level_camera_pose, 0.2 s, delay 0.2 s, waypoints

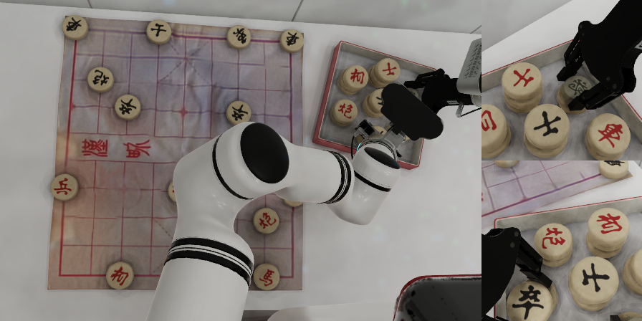R 419 834 279, -46 86 20, 41 0 91, 36. L 352 832 193, 35 87 35, 71 -1 -70, 45. Camera 870, 11 98 17, 99 -11 0
R605708320454586520541500591036 L588708298535587535571499430045

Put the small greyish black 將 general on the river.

R605697320453586520540500592029 L588697299534587535571500430038
